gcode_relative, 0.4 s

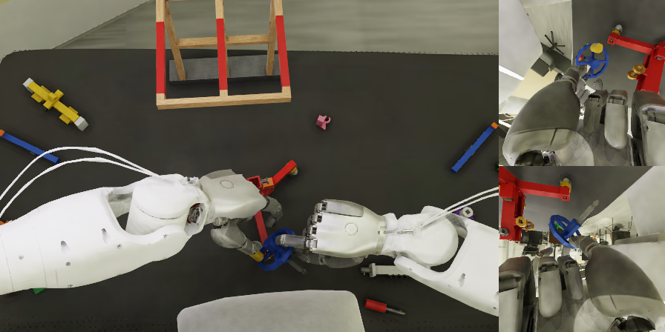R 315 -29 162, -1 66 -75, -47 -67 -57, 5, tips -43 -84 191, -41 -95 191, -28 -73 100, -8 -77 94, 10 -85 84. L 335 18 180, -28 -35 -89, 88 -46 -10, 31, tips -50 73 194, -48 112 193, -28 77 99, -7 79 94, 11 85 83. Camera 170 35 1015, 32 1 -95, 2 -100 0

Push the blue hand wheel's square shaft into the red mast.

T1 G91 G1 X-0.6 Y0.5 Z-0.2 A0.0 B0.0 C0.0 S0.0
T2 G91 G1 X-3.4 Y-5.1 Z-12.5 A-0.5 B0.4 C0.0 S34.1
